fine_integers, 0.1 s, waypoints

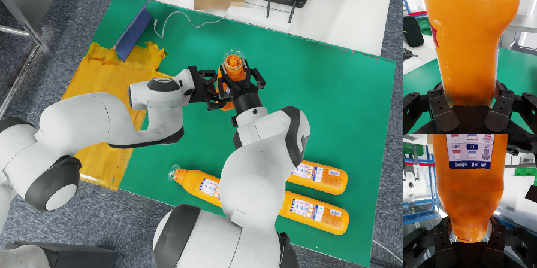R 690 -241 332, 87 49 1, -49 87 -1, 50. L 692 -236 186, 46 -82 -34, -87 -49 -1, 64. Camera 169 -266 1223, 32 7 -95, 23 -97 0
69020,-24118,33190,-4117,15238,3947,5017,69205,-23581,18617,18837,-11135,13249,6385

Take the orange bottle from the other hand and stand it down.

68624,-24076,33134,-4161,15297,3974,8500,69199,-23593,18701,18738,-11125,13324,2403
